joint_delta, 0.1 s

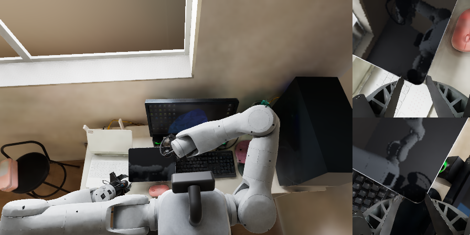R joints 26 -75 -36 -119 61 45 13, 329 49 131, 26 18 -95, 84 45 32, 42. L joints 83 29 -11 -135 -26 -10 12, 197 293 73, 49 -36 -80, -85 -41 -34, 39. Camera -48 47 1176, 48 -2 -88, -5 -100 -1

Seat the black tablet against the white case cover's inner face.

R480465553514518516448494 L487493512563538422532495
